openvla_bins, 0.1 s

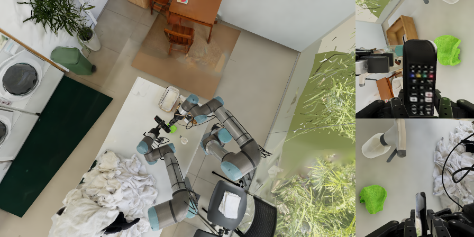R -54 50 1314, -52 58 63, -52 36 -77, 23. L -127 41 1352, 35 -51 78, -52 59 62, 51. Camera 1551, 0 -15 -99

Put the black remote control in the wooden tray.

127 130 129 128 128 128 129 128 128 128 128 128 128 33
